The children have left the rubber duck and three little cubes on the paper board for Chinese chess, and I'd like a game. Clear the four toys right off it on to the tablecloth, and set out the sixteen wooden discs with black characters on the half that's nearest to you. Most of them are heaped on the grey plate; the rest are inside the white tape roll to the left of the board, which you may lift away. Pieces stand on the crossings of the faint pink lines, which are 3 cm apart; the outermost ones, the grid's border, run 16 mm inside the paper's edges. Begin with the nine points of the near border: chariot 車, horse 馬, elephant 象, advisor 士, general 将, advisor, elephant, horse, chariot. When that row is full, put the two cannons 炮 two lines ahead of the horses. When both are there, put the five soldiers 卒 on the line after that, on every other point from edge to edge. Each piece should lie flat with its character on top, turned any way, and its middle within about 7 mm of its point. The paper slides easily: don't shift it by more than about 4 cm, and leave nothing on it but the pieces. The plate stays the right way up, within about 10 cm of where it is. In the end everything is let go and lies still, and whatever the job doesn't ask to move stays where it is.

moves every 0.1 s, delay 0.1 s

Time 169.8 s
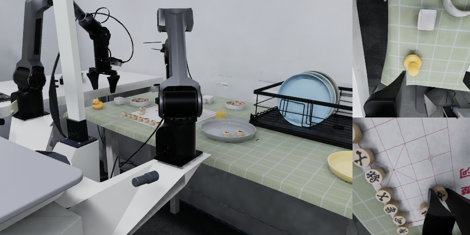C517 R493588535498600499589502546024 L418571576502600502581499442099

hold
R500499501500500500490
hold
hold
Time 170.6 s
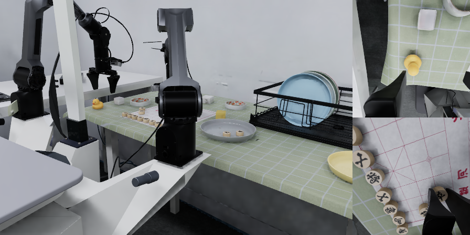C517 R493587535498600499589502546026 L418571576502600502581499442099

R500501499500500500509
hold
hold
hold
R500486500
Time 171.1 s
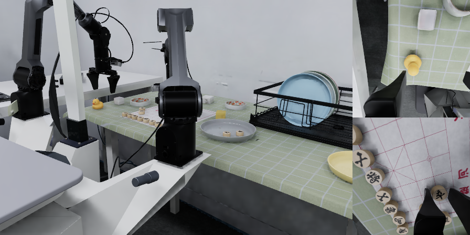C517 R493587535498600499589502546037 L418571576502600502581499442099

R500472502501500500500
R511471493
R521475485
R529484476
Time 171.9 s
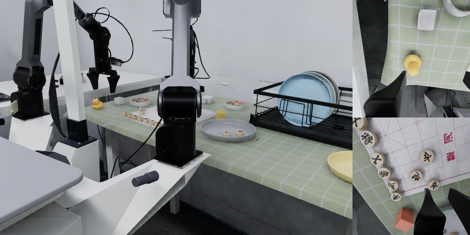C517 R504578524498600498589502545037 L418571576502600502581499442099

R524496479
R526497478502498500500
R527497476
R526498476
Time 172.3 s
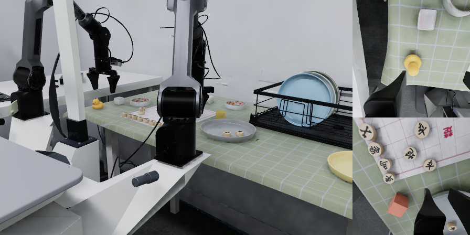C517 R512577516499600498589502546037 L418571576502600502581499442099

R528499476502498499500
R529500475
R526500478
R527500478
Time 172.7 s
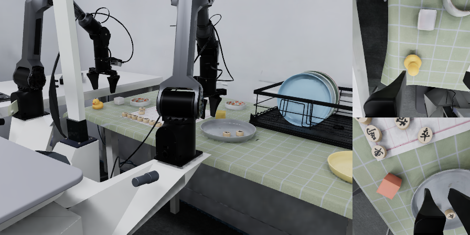C517 R522577506499600498588502547037 L418571576502600502581499442099

R527501477501498499500
R521501483
R519502485
R518502487
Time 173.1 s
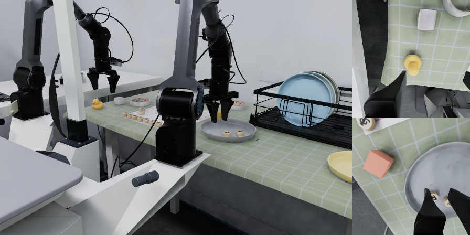C517 R530578498499600498588502548037 L418571576502600502581499442099

R517502487
R512502491
R506505496
R501507499501499500500
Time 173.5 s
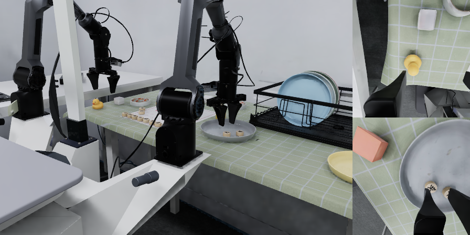C517 R535579493499600498588502548037 L418571576502600502581499442099

R499508500
R499510499
R498509499
R498510500
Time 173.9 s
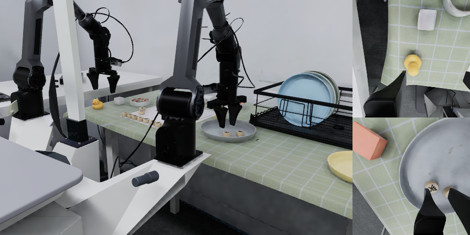C517 R535580493500600499587501549037 L418571576502600502581499442099

R497511500499499501500
R497511500
R497508500
R497506501
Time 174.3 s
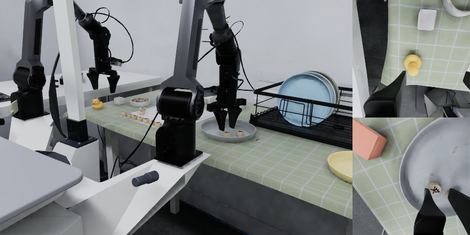C517 R535582492499600498587501549037 L418571576502600502581499442099

R497504501
R498504501
R498504501
R498504501
R498503501
R498502501
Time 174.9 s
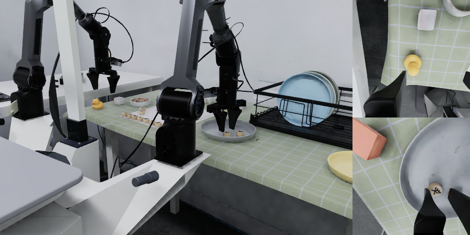C517 R535583492499600498587502549037 L418571576502600502581499442099

R499501501
hold
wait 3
R500506500
R500512500
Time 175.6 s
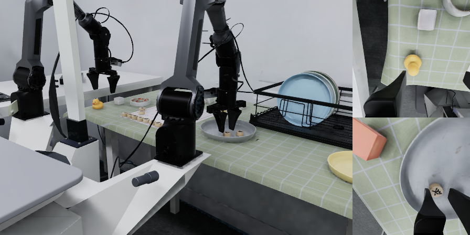C517 R535584492499600498587502549037 L418571576502600502581499442099

R500512500
R500509500
R500504500
hold
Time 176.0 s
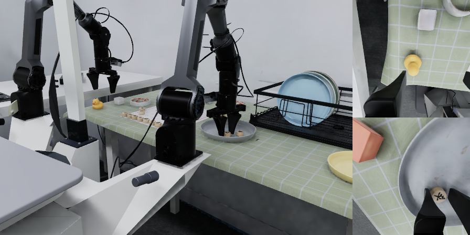C517 R535587492499600498587502549037 L418571576502600502581499442099

R500500500500500500479
R500500500500500500479
R500500500500500500489
R500500500500500500494
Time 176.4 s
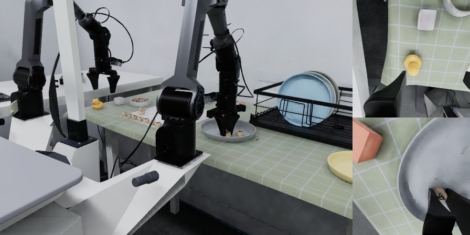C517 R535587492499600498587502549023 L418571576502600502581499442099

R500500500500500500494
R500500499500500500494
R501486501501500500504
R501472503
R491471513
R481474523502501500500
R473483529
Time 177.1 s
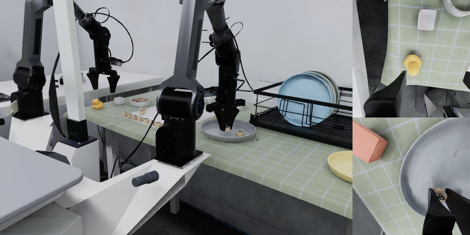C517 R533582494499600499586502550023 L418571576502600502581499442099

R470488531
R469490532501503500500
R470492532
R477494524
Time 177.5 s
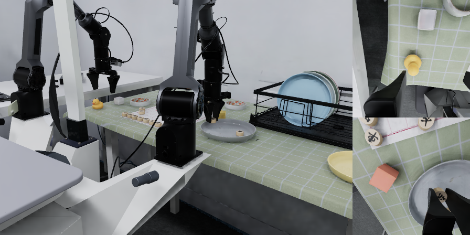C517 R523579505499600501587501550023 L418571576502600502581499442099

R478495524500502500500
R476495527
R477495527501502500500
R475495528501502500490
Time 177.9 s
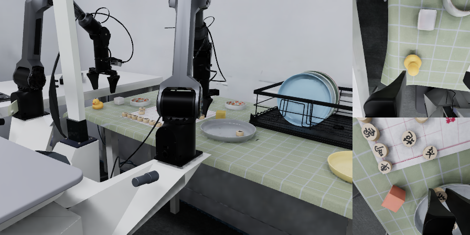C517 R514579513498600501587501549023 L418571576502600502581499442099

R474496529500502500504
R474496528
R474496529
R473497529501502499500
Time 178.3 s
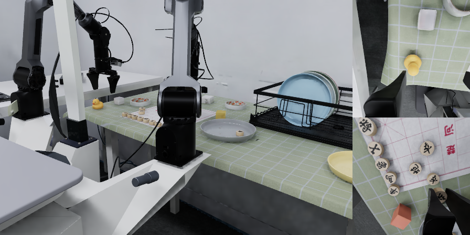C517 R506578522497600502588502548023 L418571576502600502581499442099

R476497527
R476498527
R474498529
R479498524501502500500
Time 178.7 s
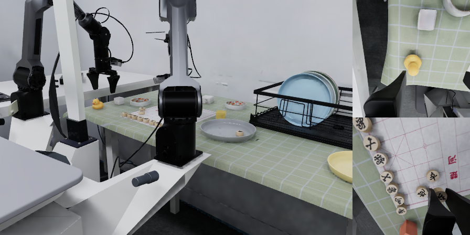C517 R495579532497600502588501548023 L418571576502600502581499442099

R479499524
R478499525
R484498520
R486500517
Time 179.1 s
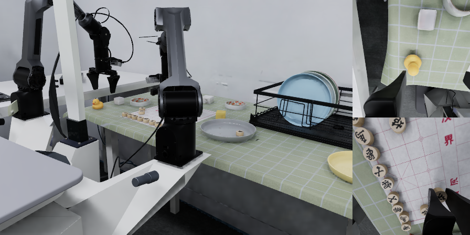C517 R487581540497600503588501547023 L418571576502600502581499442099

R487501515
R487501515501502499500
R491499512
R496501507
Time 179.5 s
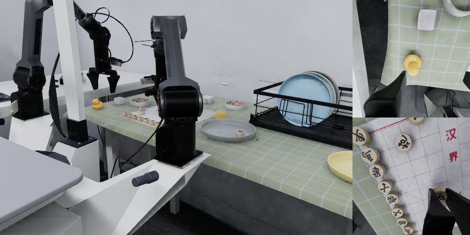C517 R482583545497600503588501547023 L418571576502600502581499442099

R501503503
R502504501
R503505500
R503503501
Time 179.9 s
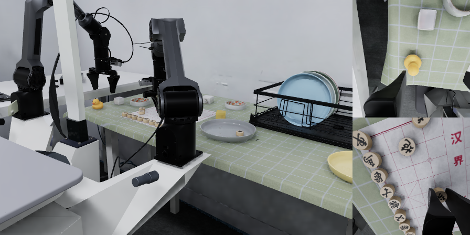C517 R480585545497600502588502547023 L418571576502600502581499442099

R503504501
R503505501
R503504501
R503502502
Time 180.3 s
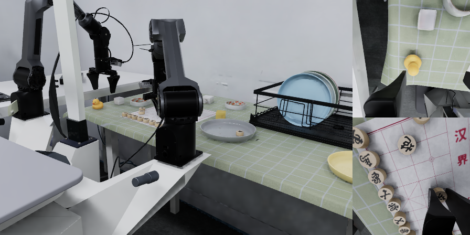C517 R480587545497600502588502547023 L418571576502600502581499442099

R503499502
R503498502
R503498502
R503497502
R503498502
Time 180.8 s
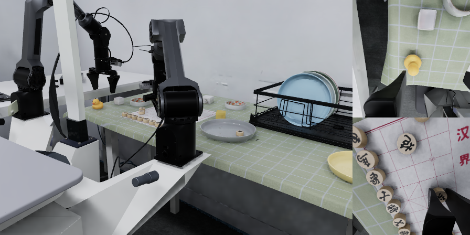C517 R480588545497600502589501546023 L418571576502600502581499442099

R502498502
R502498501
R501498501
hold
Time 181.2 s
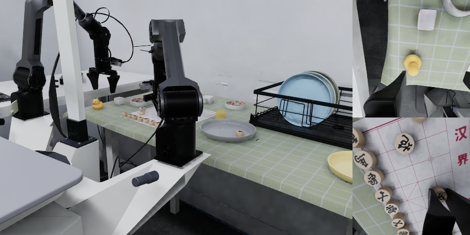C517 R481588545498600503589500546023 L418571576502600502581499442099

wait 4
R500499501500500501516
R500499500500500501516
R501499500500500500509
hold
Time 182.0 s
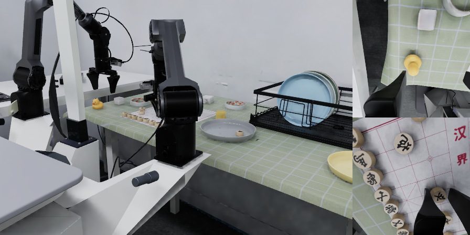C517 R481588545498600503589500546038 L418571576502600502581499442099

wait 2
R499485501501500501500
R499472502
R511472494502499501500
R523478484502497501500
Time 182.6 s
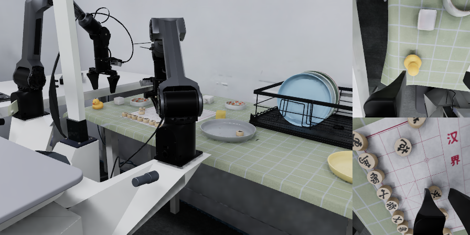C517 R481583546498600504589500546038 L418571576502600502581499442099

R522490484501497501500
R525497482501496501500
R526498479502495502500
R521498483502495501500
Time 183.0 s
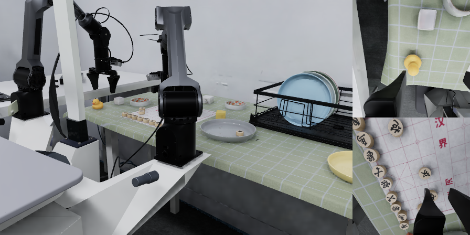C517 R490578540497600505588501548038 L418571576502600502581499442099

R523497482502495501500
R526497480502495501500
R526498479502495501500
R528499478502495501500
